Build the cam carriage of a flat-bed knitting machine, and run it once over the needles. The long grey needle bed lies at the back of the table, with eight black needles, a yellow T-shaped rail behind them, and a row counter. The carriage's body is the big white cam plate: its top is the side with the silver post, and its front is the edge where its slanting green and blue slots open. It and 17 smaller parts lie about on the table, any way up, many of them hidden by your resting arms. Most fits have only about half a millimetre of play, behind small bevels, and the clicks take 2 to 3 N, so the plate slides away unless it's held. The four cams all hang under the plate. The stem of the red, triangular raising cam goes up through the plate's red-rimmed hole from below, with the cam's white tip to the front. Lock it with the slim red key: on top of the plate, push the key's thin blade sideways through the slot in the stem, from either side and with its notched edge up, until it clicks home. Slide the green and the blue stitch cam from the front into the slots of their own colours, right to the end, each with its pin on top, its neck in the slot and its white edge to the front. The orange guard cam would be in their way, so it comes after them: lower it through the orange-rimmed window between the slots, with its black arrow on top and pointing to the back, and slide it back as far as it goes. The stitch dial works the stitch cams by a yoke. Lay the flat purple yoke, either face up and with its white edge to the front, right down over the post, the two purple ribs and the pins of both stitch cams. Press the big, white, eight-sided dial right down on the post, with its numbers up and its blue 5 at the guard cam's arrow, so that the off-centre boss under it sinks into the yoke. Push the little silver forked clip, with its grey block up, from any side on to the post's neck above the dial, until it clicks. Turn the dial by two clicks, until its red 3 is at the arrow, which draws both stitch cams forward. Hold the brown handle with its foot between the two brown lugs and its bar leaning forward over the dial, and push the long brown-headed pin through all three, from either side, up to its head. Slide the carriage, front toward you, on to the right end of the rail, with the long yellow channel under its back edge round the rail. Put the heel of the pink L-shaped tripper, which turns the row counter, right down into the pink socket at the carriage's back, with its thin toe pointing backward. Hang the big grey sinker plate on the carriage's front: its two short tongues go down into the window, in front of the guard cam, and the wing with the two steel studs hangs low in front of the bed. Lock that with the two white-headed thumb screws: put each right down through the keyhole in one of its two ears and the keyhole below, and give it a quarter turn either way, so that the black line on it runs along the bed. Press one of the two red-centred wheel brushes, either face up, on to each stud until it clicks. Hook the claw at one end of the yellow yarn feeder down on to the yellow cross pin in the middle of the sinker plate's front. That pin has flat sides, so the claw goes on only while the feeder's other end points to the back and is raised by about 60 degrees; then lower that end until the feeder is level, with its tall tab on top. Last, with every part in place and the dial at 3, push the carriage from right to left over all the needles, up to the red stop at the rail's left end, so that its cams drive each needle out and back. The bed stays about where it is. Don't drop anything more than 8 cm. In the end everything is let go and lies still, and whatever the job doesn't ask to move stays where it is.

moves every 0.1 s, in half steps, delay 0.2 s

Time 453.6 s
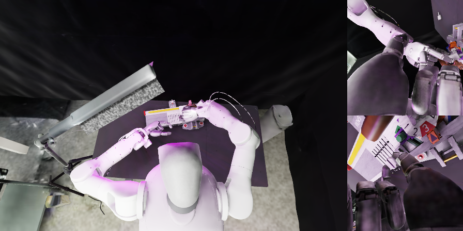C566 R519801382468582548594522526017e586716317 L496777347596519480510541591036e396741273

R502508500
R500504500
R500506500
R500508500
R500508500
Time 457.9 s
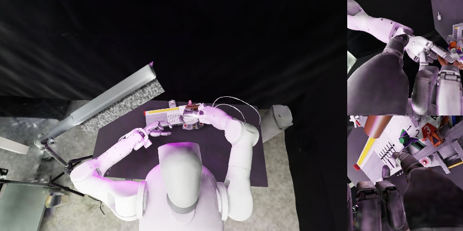C566 R519801382465570562594524526017e579706319 L496777347596519480510541591037e396741273

R500508500
R500506500
R500506500
R500506498
R500508498
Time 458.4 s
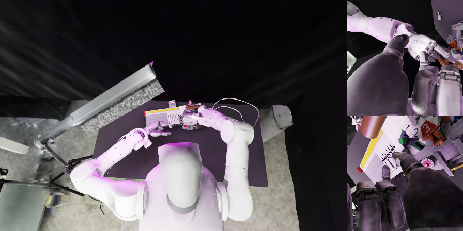C566 R518802382466567566594525523017e573705319 L496777347596519480510541591037e396741273

R500510498
R502512496
R502516494
R502514494
R502516492
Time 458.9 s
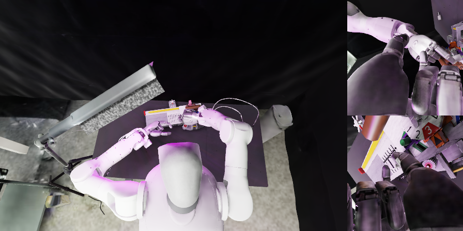C566 R518802383466566567594526523017e572705319 L496777347596519480510541591037e396741273

R503518490
R503522490
R503520488
R505520486496498496490
R505520486496496494490
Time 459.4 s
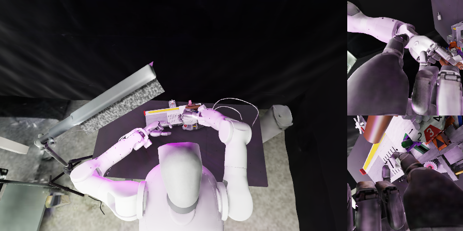C566 R518803384466565568594526522017e571706320 L496777347596519480510541591037e396741273

R503520486496496494490
R505520486498496494490
R505520486498496496490
R505520486496496496490
R505520484496496494490e508506500
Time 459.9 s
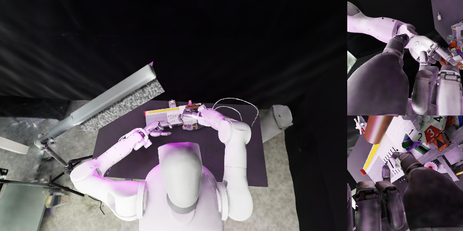C566 R518803385466565568594526522017e571706320 L496777347596519480510541591037e396741273

R505518484496496494490e510506501
R505518484496496494490
R505520484496496494490
R505520484496496494490
R505520484498496494490
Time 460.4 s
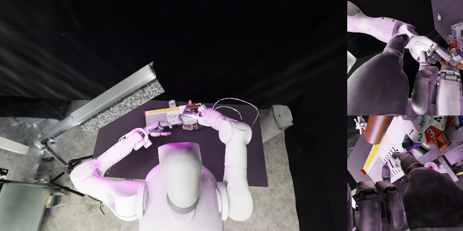C566 R518803385466565568594527522017e571706320 L496777347596519480510541591037e396741273

R505518484498496496490
R505520484496496496490
R505520484496496494490e510508501
R505520484496496494490e512508501
R505518484496496494490
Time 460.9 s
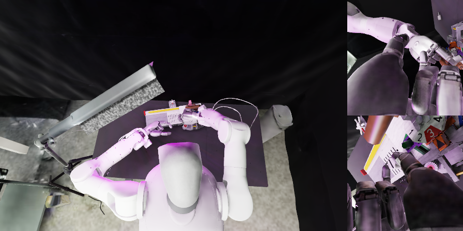C566 R518803385466565568594527522017e570706320 L496777347596519480510541591037e396741273

R505518484496496494490
R505520484496496494490
R505512484496496494490
R505504484496496494490
R505498486496496496490
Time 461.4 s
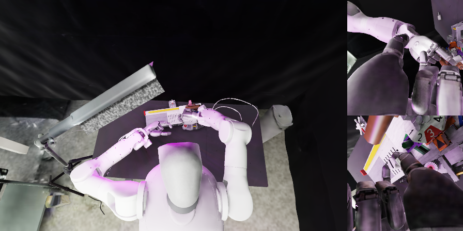C566 R518803385466565568594526521017e572706320 L496777347596519480510541591037e396741273

R502492492e524494497
R502494496e524500497
hold
hold
hold
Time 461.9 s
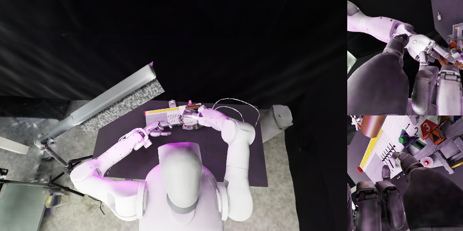C566 R518802382466568566594525523017e575705319 L496777347596519480510541591037e396741273

hold
Re502502500
R504500498498500500490e514504499
R508498494494500502490e530508496
R512492493492500506490e544512492
R518486495490500505490e557514489
R526480497490500505490e569518482
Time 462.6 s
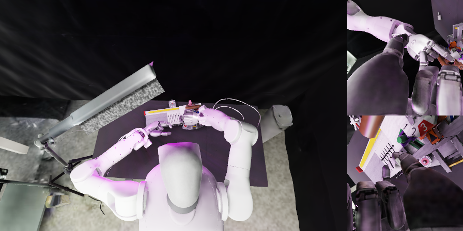C566 R520801381466569564594526522017e579706318 L496777347596519480510541591037e396741273

R536468502492502508490e575518476
R546460504494502508490e578518470
R560452509498500506490e578520464
R573446512e578520458
R583444514504502502490e575518452
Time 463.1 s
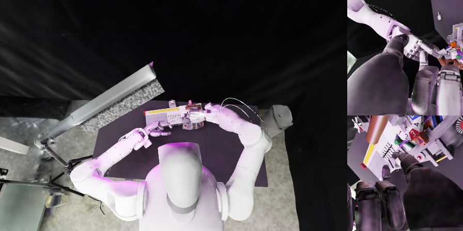C566 R529794381462572559592532521017e597710312 L496777347596519480510541591037e396741273

R593444513506502500490e569516450
R600446509506502496490e563514447
R600448507508504496490e555512449
R594454503508504496490e545510452
R582464500508504494490e534508460
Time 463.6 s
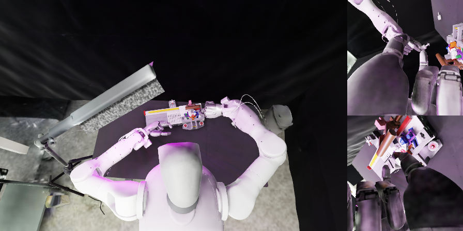C566 R552779384463569562593530521017e615714300 L496777347596519480510541591037e396741273

R562474499506502494490e524506469
R536486498e513504483
R512494499e504500494
hold
hold
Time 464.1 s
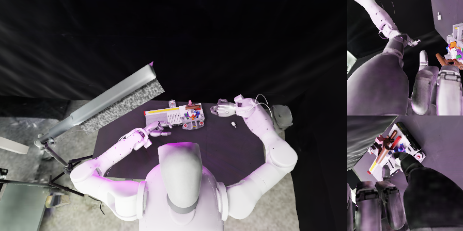C566 R568772385467568566594525521017e623715292 L496777347596519480510541591037e396741273

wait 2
R498500500500502502490e500502500
R488500499496506508490e500506500
R476502497491510516490e500510500
R464502496487512523490e500516500
R458502494480518529490e498522500
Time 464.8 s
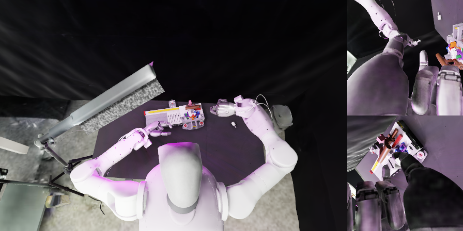C566 R566772384466567566594530517017e623716291 L496777347596519480510541591037e396741273

R450504491474522535490e500526498
R448504491470524540490e498530498
R449506489464526542490e498532496
R451510487458528544490e498534494
R453514485451530545490e498536492
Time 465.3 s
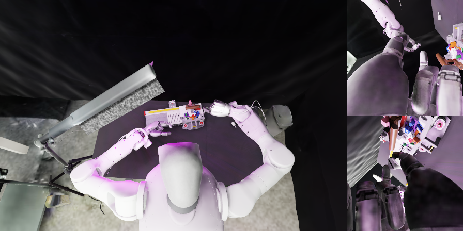C566 R554772382456569557580559490017e623723291 L496777347596519480510541591037e396741273

R455518482445530545490e499538490
R459522476440528545490e499540486
R462526470436526545490e499540484
R464530466434524542490e499540482
R464532458432520542490e499538478
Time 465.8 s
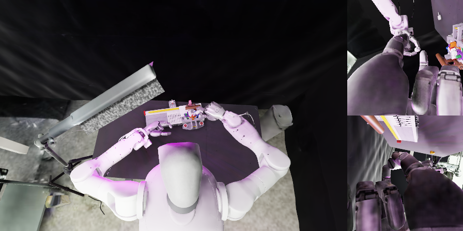C566 R541776377438570536541567439017e622733288 L496777347596519480510541591037e396741273

R463530450430516540490e499536476
R463528444428510538490e499534474
R465522440430506536490e499532474
R465516436434504535490e502530472
R465510434438500533490e502528472
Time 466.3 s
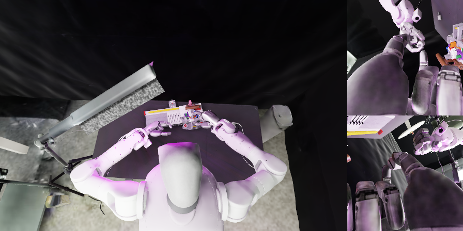C566 R531782364416555504510522403017e622742282 L496777347596519480510541591037e396741273

R469502434442496531490e499524474
R473494438448494529490e501522474
R477490443454492528490e499518476
R481488449461492526490e499516480
R484486457467494520490e501512482
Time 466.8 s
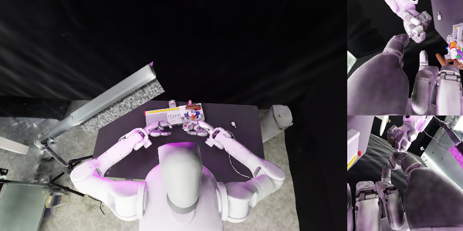C566 R523782348405523480513472405017e623749275 L496777347596519480510541591037e396741273

R488486465475494517490e501510484
R493490476483494511490e501506490
R495494486490496505490e500504494
R496498494e500502498
R498500496
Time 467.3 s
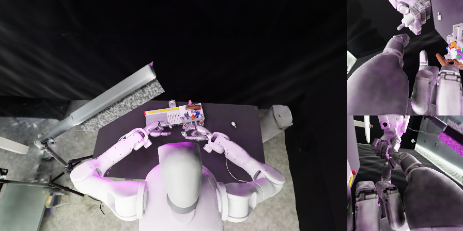C566 R520779339404501472524453415017e623751271 L496777347596519480510541591037e396741273

hold
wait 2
L500498500502502502500e500498500
L502496496510504507500e498496502
L506492492521508511500e498492502
L509488488529512516500e496490502
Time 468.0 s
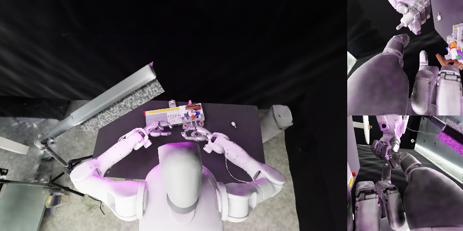C566 R520779339404501471525452416017e623752271 L497777347596521480511539591037e396740273

L509484484537516520500e496488502
L509484484543518524500e494486502
L509482484547518527500e494484502
L507482484551520525500e494484500
L505482484551520525500e494484500
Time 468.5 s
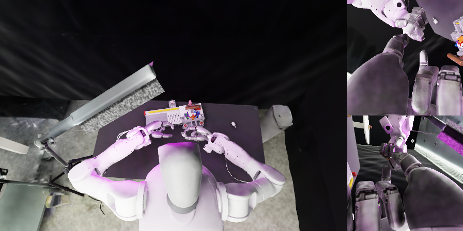C566 R520779338404501471525452416017e623752271 L499773343587545478519510598037e395737274

L505482486549520525500e494484500
L505484488547518523500e496484500
L503486490541516520500e496486500
L500488492533514516500e496488500
L500492494525510511500e498492500
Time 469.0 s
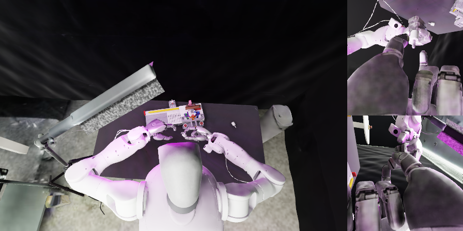C566 R520779338404501471525452416017e623752271 L501769339571570491538474589037e393733274

L500496498516506507500e498496500
L500498500506502504500e500498500
hold
hold
hold
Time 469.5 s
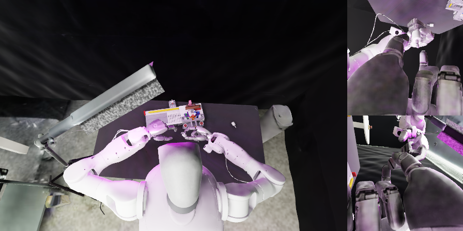C566 R520779338404501471525452416017e623752271 L501768338565576498546463581037e393732274

hold
L514502501506502502500e506506508
L546504500520508509500e518520529
L572500498532510510500e530530544
L562494497526508505500e526524537
L528496498510504503500e513510517
L506500498
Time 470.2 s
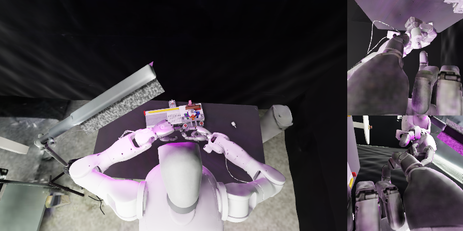C566 R520779338404501471525452416017e623752271 L510768338560580507552454572037e396736279

hold
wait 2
L504504502500506504500
L510508505500512506500
L512508505500512506500
L510508503500512506500
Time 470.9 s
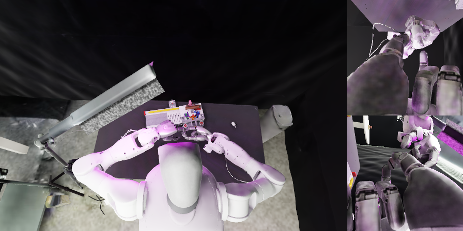C566 R520779338404501471525452416017e623752271 L513769338558581507556454569037e398737282

L506506500500508504500
L506506500500506502500
L506508502500506502500
L506508502
L506506500500504502500
